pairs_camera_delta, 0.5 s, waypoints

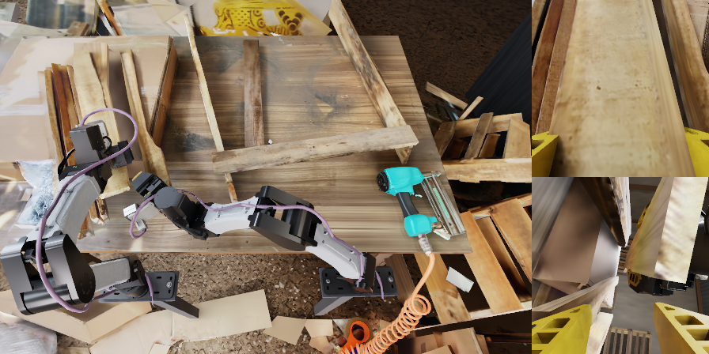R -345 14 845, -76 -51 41, -16 -47 -87, 48. L -462 -72 877, -34 -28 90, 92 -29 26, 78. Camera 903, -1 -50 -87

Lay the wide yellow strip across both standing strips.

R: position x=+64 y=+3 z=-67 rotation rx=-6.5 ry=-11.6 rz=+4.2 grip=+1 | L: position x=+44 y=-49 z=-20 rotation rx=+8.2 ry=+5.9 rz=+8.3 grip=-42
